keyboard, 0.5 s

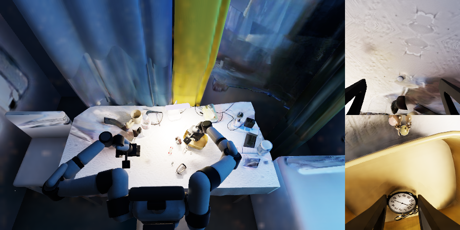R 167 1243 629, 0 100 -2, -72 1 69, 37. L -243 1096 442, -2 100 0, -100 -2 -6, 89. Camera 1267, 1 83 55, 100 -1 0

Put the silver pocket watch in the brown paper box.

R> z15
